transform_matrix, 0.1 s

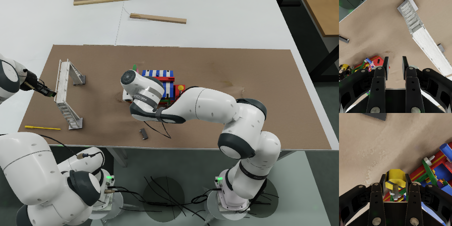R 360 82 131, 15 -20 -97, 75 66 -2, 38. L 287 492 382, 22 -17 -96, 54 84 -3, 26. Camera -189 -7 1126, 46 -1 -89, 0 -100 2
right matrix: -0.645 0.750 0.146 0.360 0.724 0.661 -0.196 0.082 -0.243 -0.021 -0.970 0.131; gripper: 0.038
left matrix: -0.812 0.541 0.218 0.287 0.514 0.840 -0.173 0.492 -0.277 -0.028 -0.961 0.382; gripper: 0.026

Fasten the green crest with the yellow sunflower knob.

right matrix: -0.597 0.801 0.045 0.350 0.791 0.597 -0.135 0.069 -0.135 -0.045 -0.990 0.162; gripper: 0.000
left matrix: -0.726 0.639 0.252 0.295 0.598 0.769 -0.226 0.452 -0.338 -0.014 -0.941 0.379; gripper: 0.033
